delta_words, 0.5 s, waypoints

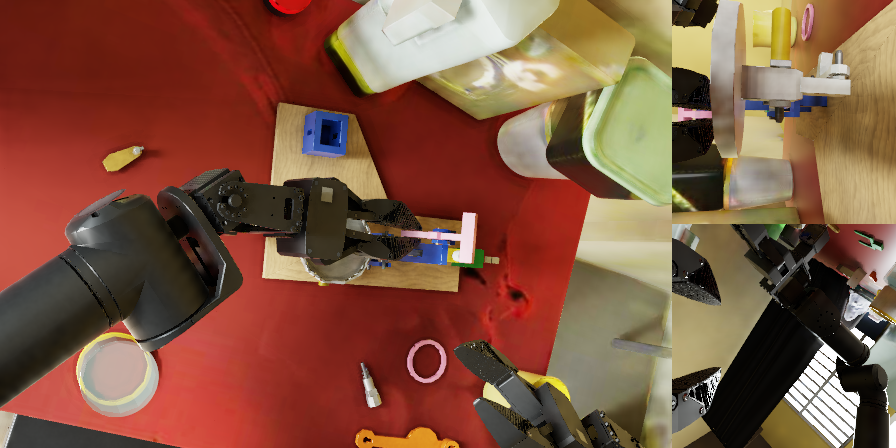R 376 607 -136, -83 -21 51, -16 -79 -59, 63. L 383 739 -1, 96 26 -11, 11 2 99, 7. Camera 868, 37 93 1, 93 -37 0

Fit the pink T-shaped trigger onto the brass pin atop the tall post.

R right 0 tipaway 0 open 1 L right 5 tipaway 0 close 7
